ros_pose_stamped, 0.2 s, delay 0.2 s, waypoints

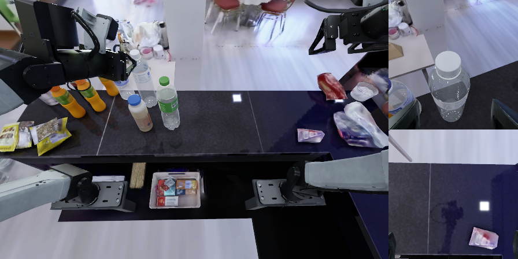R 276 -349 322, 49 1 -87, 3 -100 1, 98. L 316 190 257, 80 -31 -51, -36 -93 0, 61. Camera -88 0 554, 51 -2 -86, -2 -100 2
right_pose: {position: {x: 0.2760, y: -0.3487, z: 0.3219}, orientation: {x: -0.967, y: -0.016, z: -0.255, w: 0.001}}
right_gripper: {position: 0.0982}
left_pose: {position: {x: 0.3163, y: 0.1896, z: 0.2568}, orientation: {x: 0.853, y: -0.158, z: 0.488, w: 0.091}}
left_gripper: {position: 0.0609}

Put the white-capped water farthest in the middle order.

right_pose: {position: {x: 0.2761, y: -0.3487, z: 0.3220}, orientation: {x: -0.967, y: -0.016, z: -0.255, w: 0.001}}
left_pose: {position: {x: 0.3307, y: 0.1873, z: 0.2723}, orientation: {x: 0.843, y: -0.150, z: 0.508, w: 0.090}}
left_gripper: {position: 0.0602}
